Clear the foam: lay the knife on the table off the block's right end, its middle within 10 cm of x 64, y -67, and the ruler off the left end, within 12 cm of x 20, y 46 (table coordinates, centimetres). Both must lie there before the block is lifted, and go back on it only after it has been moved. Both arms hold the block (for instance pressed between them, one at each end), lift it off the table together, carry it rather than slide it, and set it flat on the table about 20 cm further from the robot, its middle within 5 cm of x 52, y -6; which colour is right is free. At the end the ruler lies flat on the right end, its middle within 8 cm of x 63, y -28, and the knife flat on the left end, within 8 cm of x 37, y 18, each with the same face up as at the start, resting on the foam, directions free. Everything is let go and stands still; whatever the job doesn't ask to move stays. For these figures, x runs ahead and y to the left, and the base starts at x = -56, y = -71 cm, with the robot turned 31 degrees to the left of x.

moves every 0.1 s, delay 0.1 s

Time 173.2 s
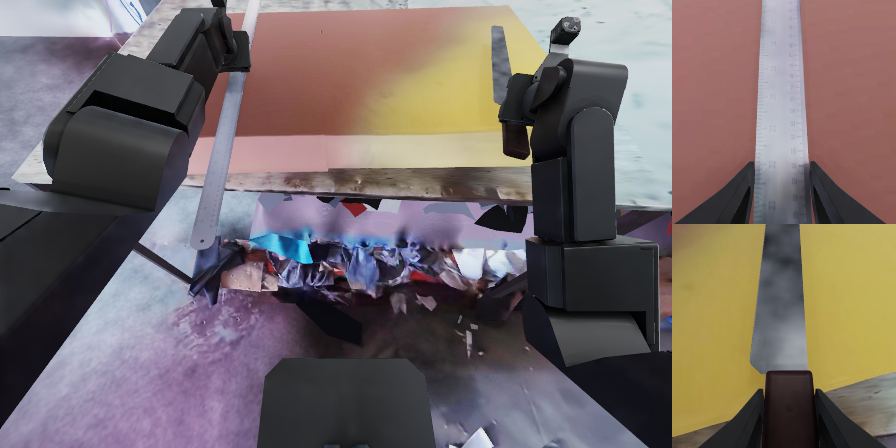C560 R583583355516570569597500477035e587594258 L436592410496575566600501504037e428554301

R524491496503500500490 L472468505506499500490
R523492496503497501490 L475469503506500499490
R536493492e531490485 L470466502507501499490
R530492495502501499490e526489489 L475467504507500500490
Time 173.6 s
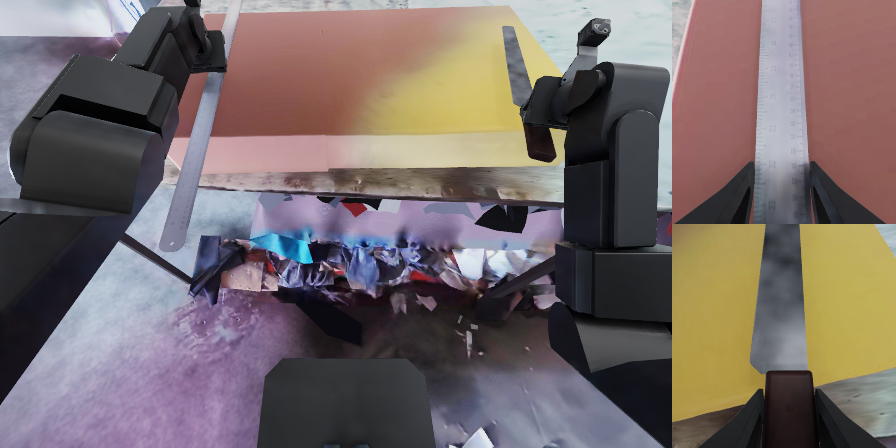C560 R592583353513569571598502480035e594592253 L424592408496576565600501505037e421554298

R526493496 L475467501507499499490
R523496497502497500490 L478468498507501499490
R533498494 L471467495508501500490
R532497494500502499490 L476467499507499500490
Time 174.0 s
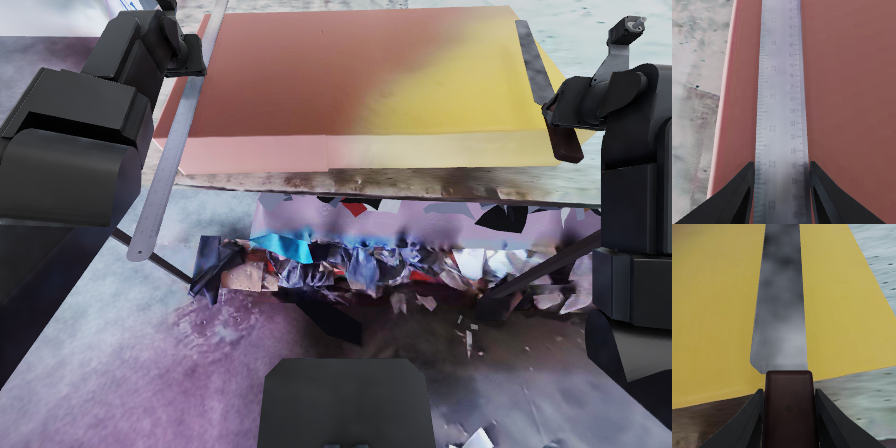C560 R601582351511568572599501484035e603588249 L414592403495576565600501506037e414556294

R528496496500500500490e521487490 L476466498507499500490
R525497496501497501490e523485488 L479468495507501499490
R538497493 L471467492508501500490
R528499495 L475467496507499501490
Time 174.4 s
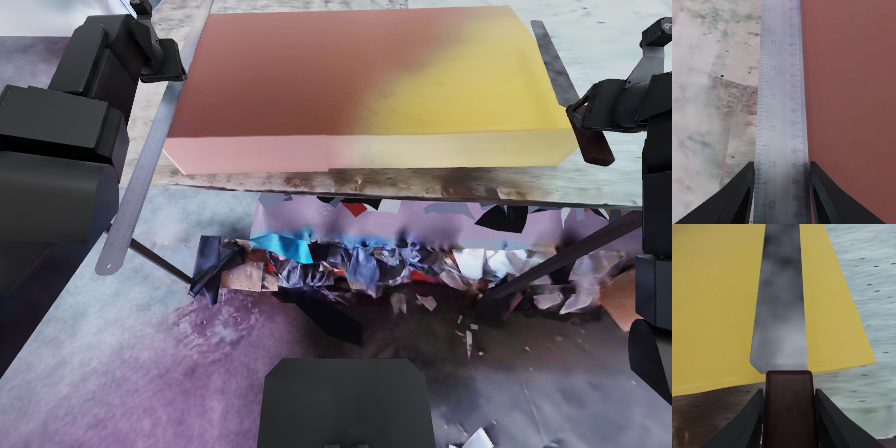C560 R611581349510568572599500487035e610584244 L403592398495576565600501507037e408559289

R525498497501500500490 L478466496507500501490
R526497497501497501490 L482465495508501500490
R540497493500500500490 L474463491509501500490
R532495495e517486490 L477464496508500500490
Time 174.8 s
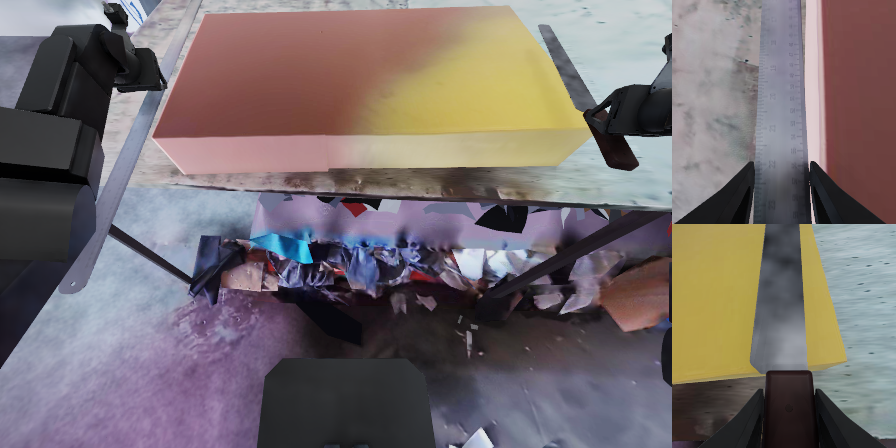C560 R619582347506569573600501491035e616581240 L394592391495577564600500508037e401561282

R527497495501501500490e515487490 L477465495508500501490
R527498495501498499490 L480466494508501500490
R535500494500499499490 L474464490508501501490
R529497495 L477467494507499501490
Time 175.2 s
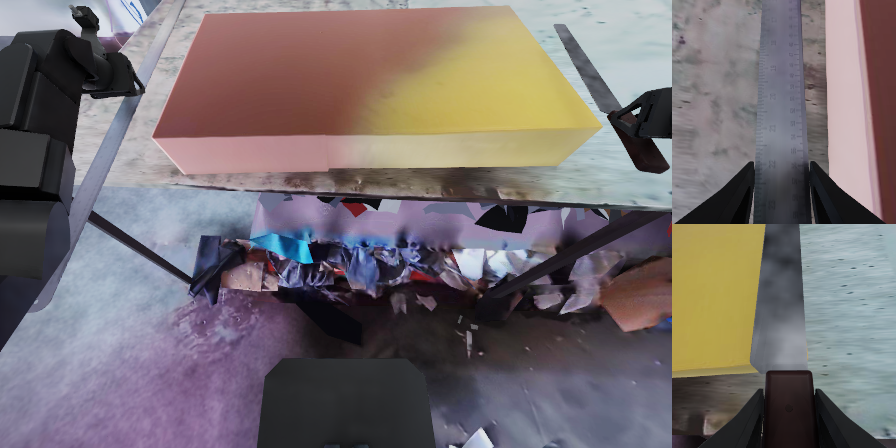C560 R628582346504568573600500494035e621576237 L384591385494577564600500509037e395562276

R529495495500501500490 L478467494507500501490
R527496496501498501490 L481468493507501500490
R537496494 L475465490508500501490
R532496494501502500490 L477465494508500502490
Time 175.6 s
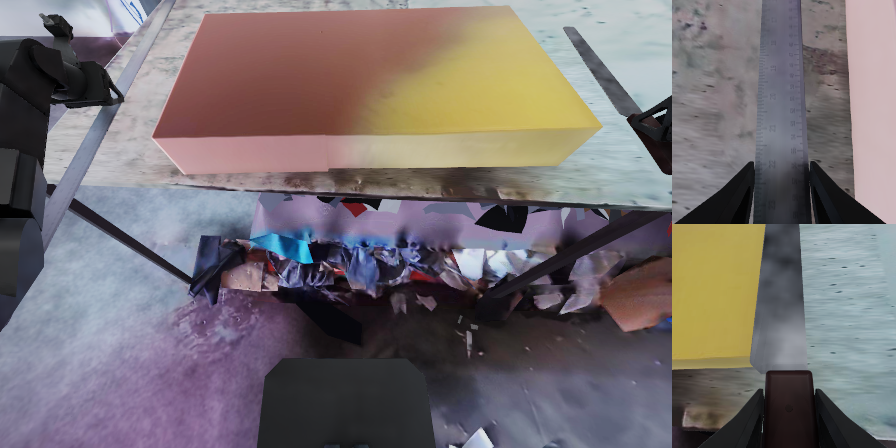C560 R637582344502569573600500496035e625572234 L375591378494577563599499510037e390562271

R523496496 L481467496507501502490
R518497497501499501490 L489470500507501501490
R520496497 L489470500507501501490
R521493497 L488468500508501501490
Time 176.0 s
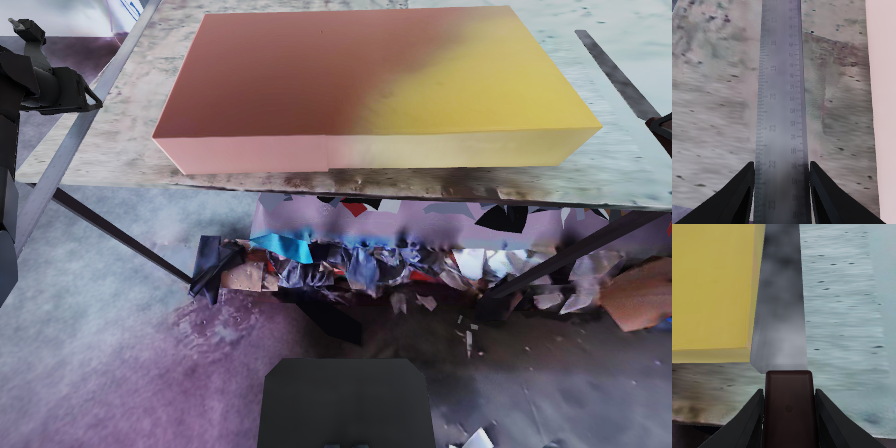C560 R643583342501569572600500499035e628569233 L368590374493577563599500510037e386561266

R516493498 L489468502508500501490
R512493499502500500490 L493469504507500501490
R512493499 L496469505507501501490
R513492499 L495469505507502501490
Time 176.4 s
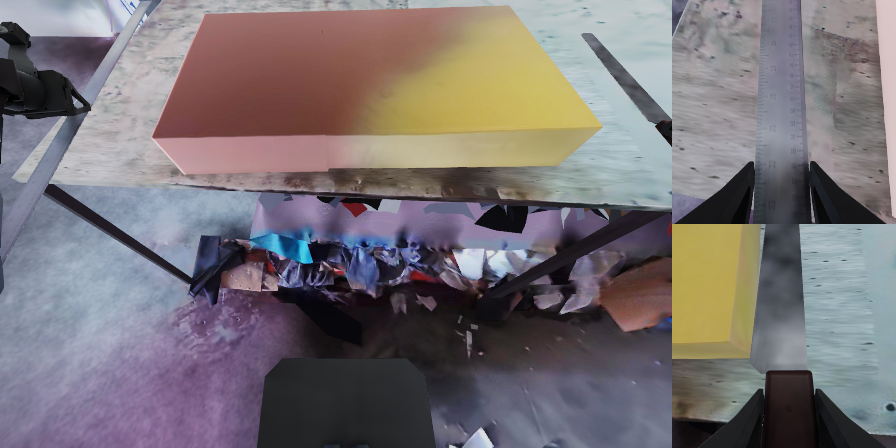C560 R647584341501569572600500499035e629567232 L365590371493577563599500511037e385561264

R511492500 L493468504508501501490
R511491500 L492470504507500501490
R509490501 L496472505507501502490
R507490501 L499471508507501501490
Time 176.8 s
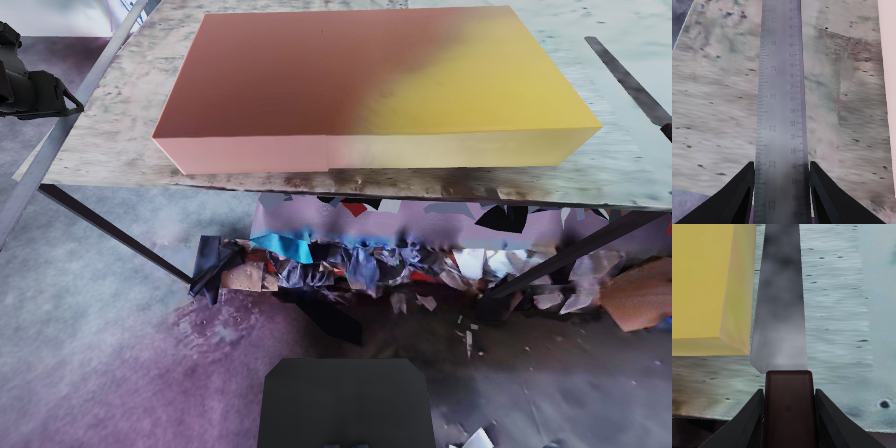C560 R649584340501570571600500499035e630566232 L362590369493577563599500511037e384561263

R505489502 L501471509507501501490
R504489502 L501471509507501501490
R504489502 L501471509507501501490
R504489502 L501470509507501501490
R503491502 L501475508506501501490
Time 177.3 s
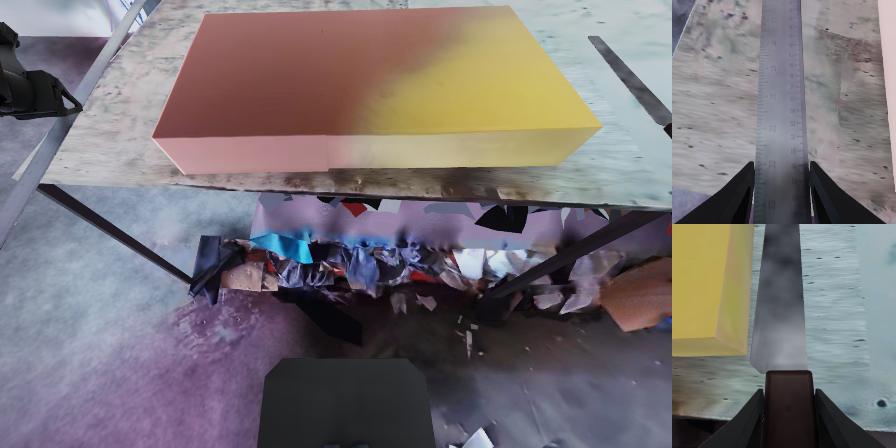C560 R650584340501569572600500498035e630565232 L363588370493576565599500511037e383560263

R502493502 L500481506505501501490
R501495501 L500486505503500500490
R500497501 L500490503
R500499501 L500495502
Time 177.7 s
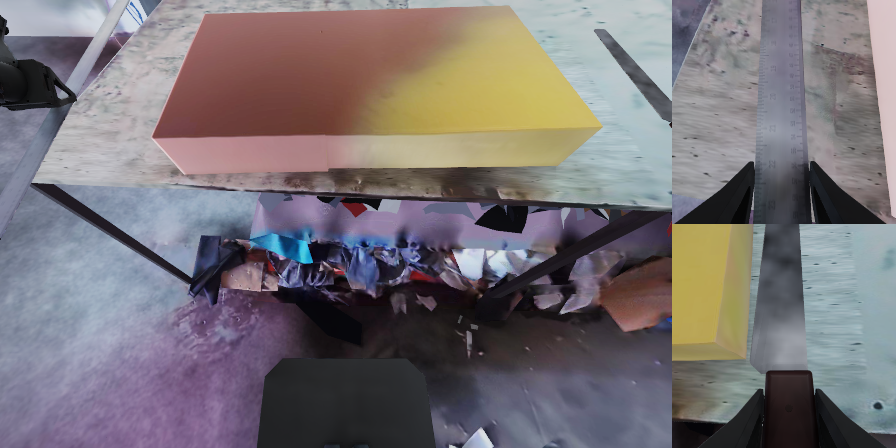C560 R650582341501568573600500498035e630565232 L363583371493573567599500510037e383560263

L500498501
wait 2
B506501500
B511500499
B516500498
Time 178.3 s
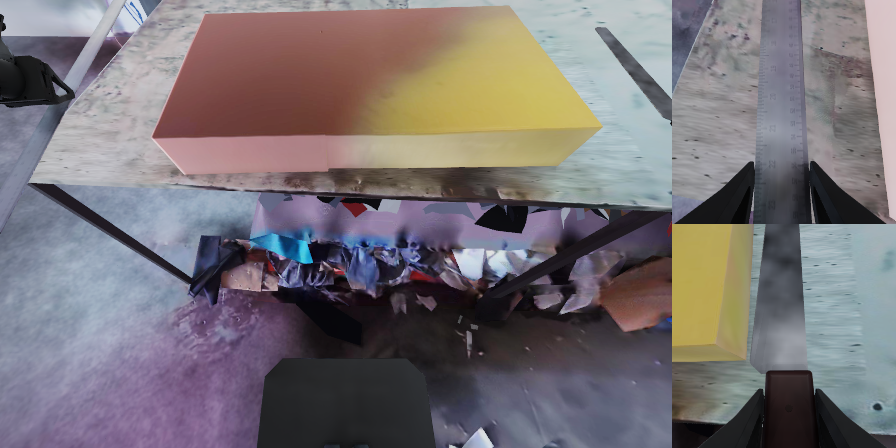C560 R650582341501568573600500498035e630565233 L363583372493573568599500510037e383560264

B519500498
B520500498
B520501498
B520501498
